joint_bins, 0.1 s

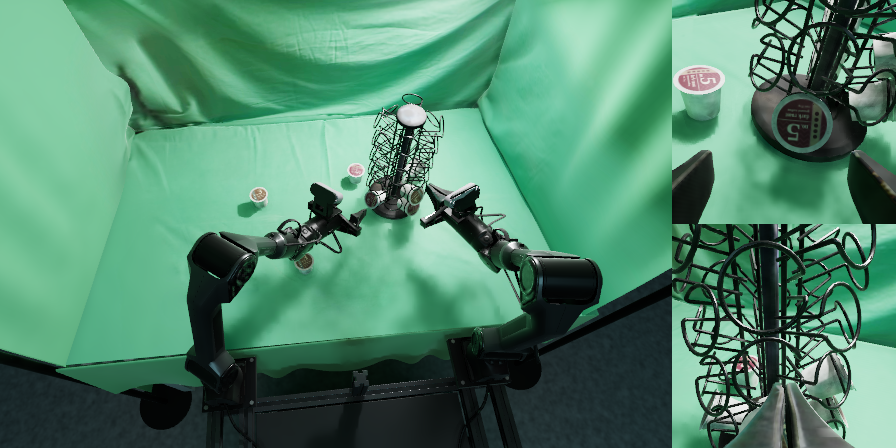R joints -8 88 -22 -41 -60 17, 362 -218 178, 88 45 -16, 45 -89 0, 0. L joints -36 113 -51 15 -36 -16, 385 -25 91, 64 -68 -36, -67 -72 17, 74. Camera -163 46 991, 48 -3 -87, -8 -100 -1

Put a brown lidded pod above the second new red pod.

128 128 128 128 128 128 0 127 123 127 127 143 118 189
